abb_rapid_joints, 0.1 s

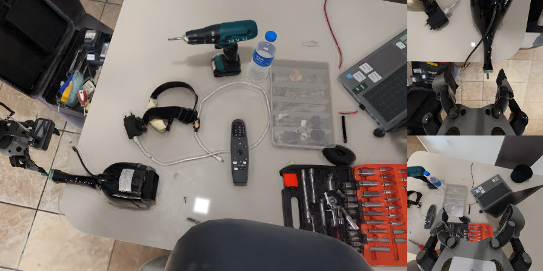R joints -32 -37 77 -100 -29 5 81, 557 -356 375, 78 19 -59, 24 -97 1, 121. L joints 118 28 -73 -81 73 -40 52, 305 475 116, 4 -52 -85, -100 -6 -1, 92. Camera 170 44 953, 30 6 -95, 20 -98 0
T_ROB_R: MoveAbsJ [-31.6,-36.9,77.5,-100.2,-28.9,5.1,80.7], vmax, fine, tool0;
T_ROB_R: g_MoveTo 120.6;
T_ROB_L: MoveAbsJ [117.8,27.7,-73.3,-80.9,72.7,-40.5,52.0], vmax, fine, tool0;
T_ROB_L: g_MoveTo 91.9;

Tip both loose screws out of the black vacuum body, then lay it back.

T_ROB_L: MoveAbsJ [118.1,26.5,-70.4,-82.7,72.3,-36.9,51.1], vmax, fine, tool0;
T_ROB_L: g_MoveTo 87.8;
